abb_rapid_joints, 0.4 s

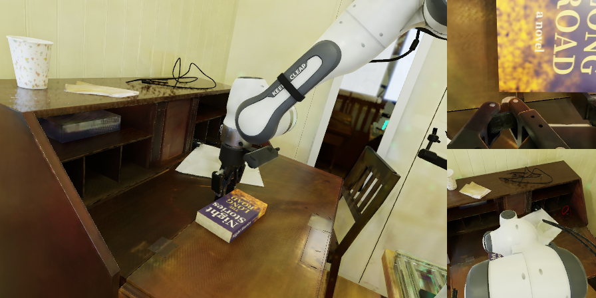R joints -13 25 2 -121 0 148 1, 567 -106 2, 0 1 -100, 18 98 1, 57. Camera 349 596 410, 31 -89 -34, -90 -39 19
MoveAbsJ [-13.2,24.6,2.5,-121.5,-0.3,148.3,0.5], vmax, fine, tool0;
g_MoveTo 56.6;

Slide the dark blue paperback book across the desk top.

MoveAbsJ [-12.1,17.5,0.7,-132.6,-0.2,152.2,8.6], vmax, fine, tool0;
